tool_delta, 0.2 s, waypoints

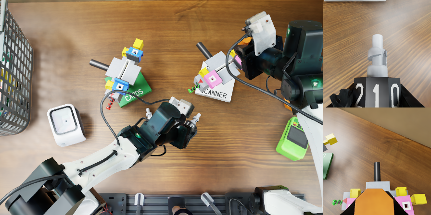R 193 612 355, -42 60 69, 85 -2 53, 20. L 73 828 194, 64 72 28, 73 -43 -53, 40. Camera 906, -1 95 30, 100 1 0

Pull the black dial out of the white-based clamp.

R451521490497494504480 L502511522522508497484
